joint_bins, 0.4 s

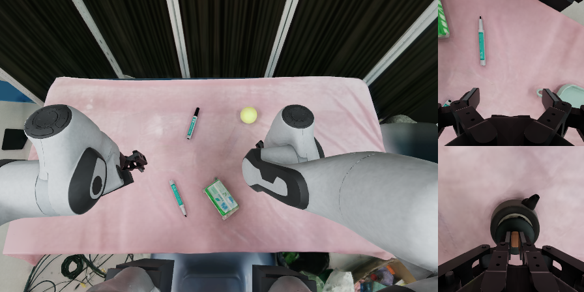R joints -1 3 11 -151 -1 153 9, 423 -177 102, 0 0 -100, -68 -73 0, 10. L joints 8 -36 -8 -164 -6 128 112, 321 254 228, 0 -1 -100, -48 88 0, 85. Camera 163 -14 881, 37 1 -93, 5 -100 1

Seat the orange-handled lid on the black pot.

127 134 128 130 125 133 129 0 128 128 128 128 128 128 128 255
